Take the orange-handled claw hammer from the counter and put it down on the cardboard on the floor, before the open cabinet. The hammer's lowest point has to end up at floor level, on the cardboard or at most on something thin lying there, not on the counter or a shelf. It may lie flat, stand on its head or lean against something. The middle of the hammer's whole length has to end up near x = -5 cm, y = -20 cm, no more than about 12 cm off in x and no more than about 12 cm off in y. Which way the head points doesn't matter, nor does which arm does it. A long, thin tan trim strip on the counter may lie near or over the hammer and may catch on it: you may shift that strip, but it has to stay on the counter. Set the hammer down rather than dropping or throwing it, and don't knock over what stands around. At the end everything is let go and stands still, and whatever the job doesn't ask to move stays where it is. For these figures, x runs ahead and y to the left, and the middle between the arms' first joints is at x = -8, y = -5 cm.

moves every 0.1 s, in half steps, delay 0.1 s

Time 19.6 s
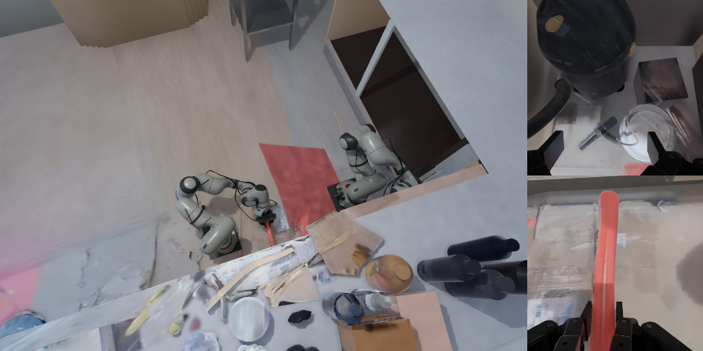C570 R502999348511584446403499478026e382928388 L696934315515588455404501470088e632888451

R510544488e511534511
R511530491e507532510
R508528494
R505530491
R510524488
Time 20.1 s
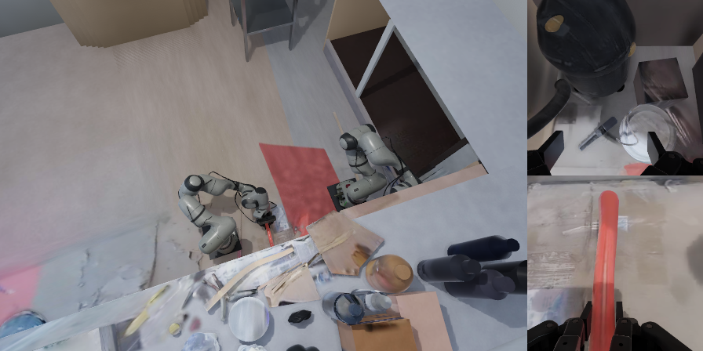C570 R502999348511584447403499477026e385934391 L696934315515588455404501470088e632888451

R510516488
R507510490
R507508491
R507508490
R507508490e510500507
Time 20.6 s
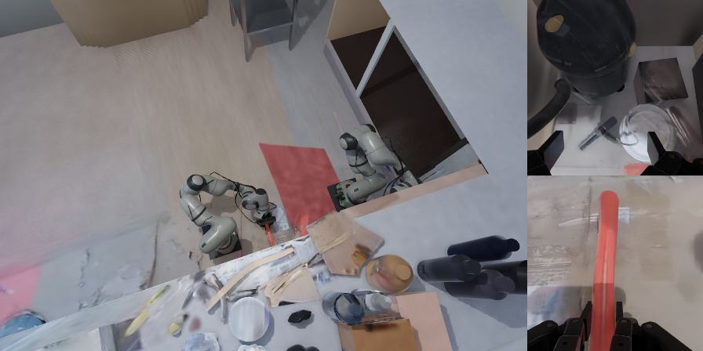C570 R502999348511584447403499477026e387937392 L696934315515588455404501470088e632888451

R507508490e512498508
R507504491
R505496489
R505492489
R505492489
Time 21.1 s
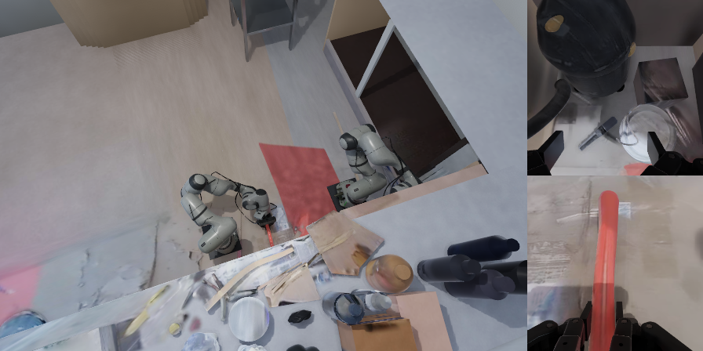C570 R503999348512584447403499477026e389937393 L696934315515588455404501470088e632888451

R505492489
R505492489
R505492489
R502494492
R501498496
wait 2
R501504496
R501510498
R502512499
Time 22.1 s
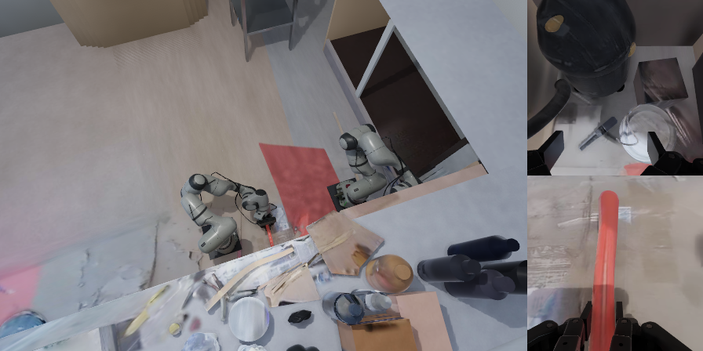C570 R503999347512583446403499477026e389937393 L696934315515588455404501470088e632888451

R504514501
R504514499
R502514501
R502512499e513496506
R502514499e515494506
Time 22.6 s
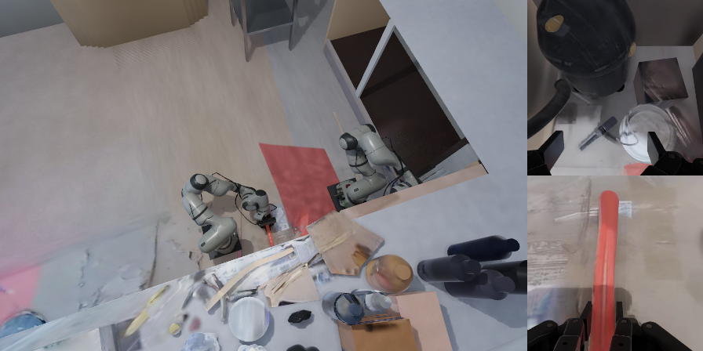C570 R503999347512583446403499477026e390939394 L696934315515588455404501470088e632888451

R500512500
R499512502
R499514502
R499516502
R500500500
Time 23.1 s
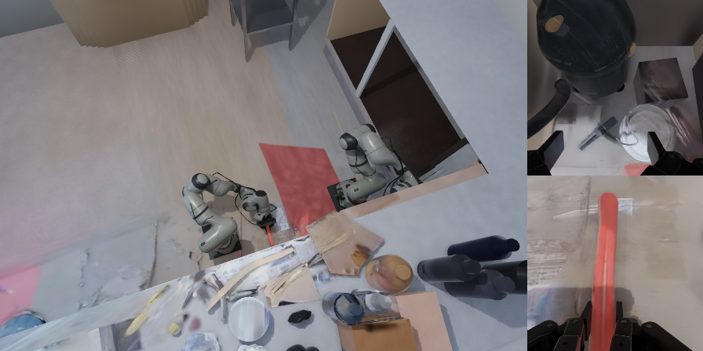C570 R503999347513583446403500477026e391939395 L696934315515588455404501470088e632888451

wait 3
R500500500500500500525
R500500500500500500525
R500500500500500500525
R498502501500500500516
R496504501499500502507
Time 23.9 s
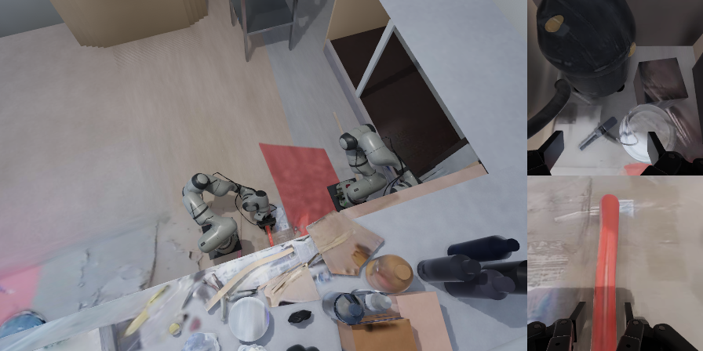C570 R504999347513583446403500477048e392939395 L696934315515588455404501470088e632888451

R498504501
R498504501
hold
hold
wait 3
R498472508500500500510
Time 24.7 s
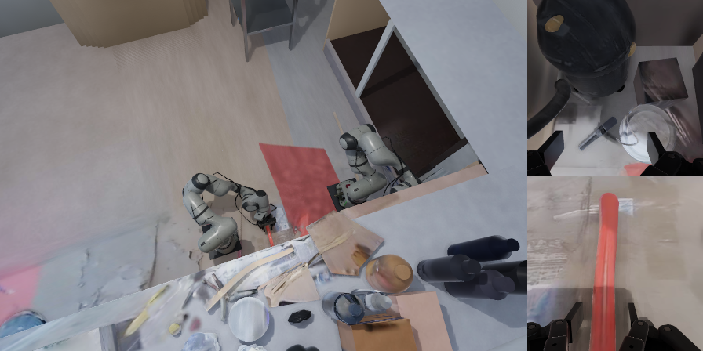C570 R503999347512583445403499477051e391938394 L696934315515588455404501470088e632888451

R496444515500500500510
R489408530502500501522
R484394535500500500513
R487400532500500500526
R488414528500502500515
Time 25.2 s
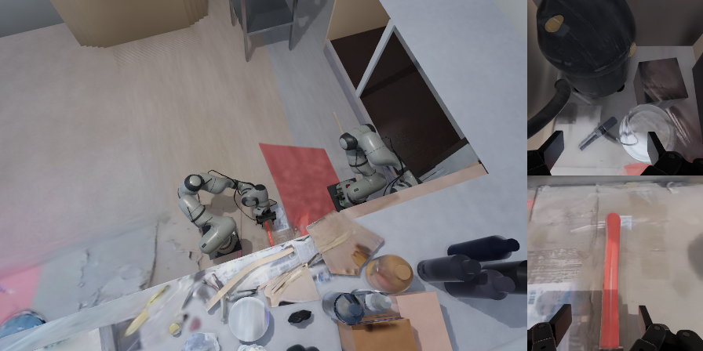C570 R502999353513583446403500476074e385929390 L696934315515588455404501470088e632888451

R494456513500502500514
R497486503499500502505
R501504496
hold
hold
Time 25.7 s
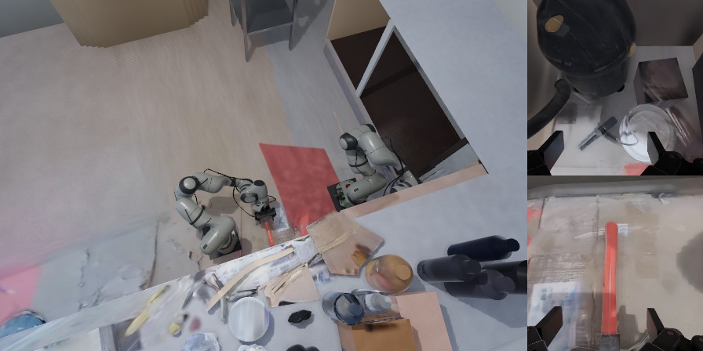C570 R501999356512583446403499477088e381924386 L696934315515588455404501470088e632888451

hold
hold
hold
hold
hold
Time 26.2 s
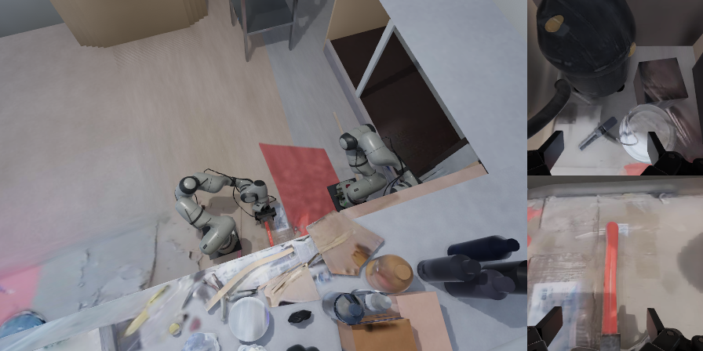C570 R501999356512583446403499477088e381924386 L696934315515588455404501470088e632888451

hold
hold
hold
hold
hold
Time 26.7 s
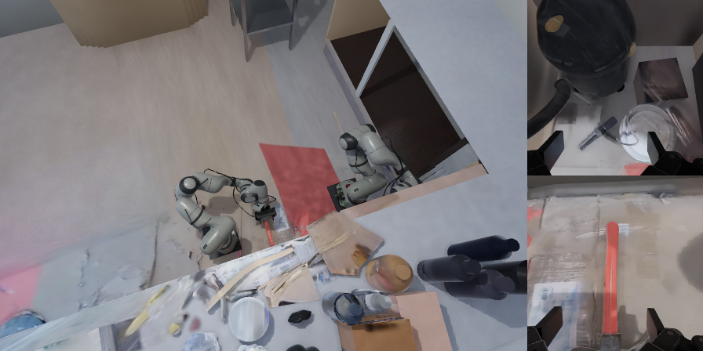C570 R501999356513583446403499477088e381925386 L696934315515588455404501470088e632888451

hold
hold
hold
hold
hold
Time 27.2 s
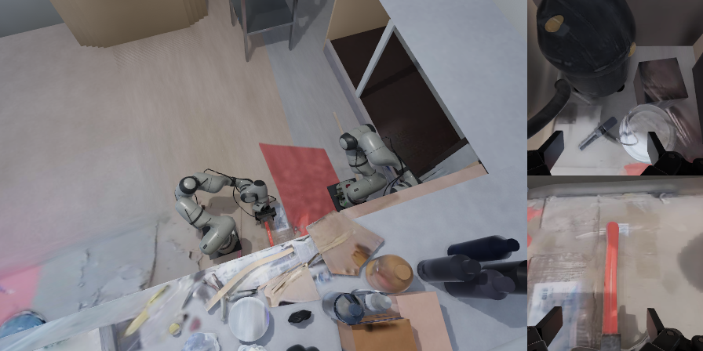C570 R501999356513583446403499477088e381925386 L696934315515588455404501470088e632888451

done
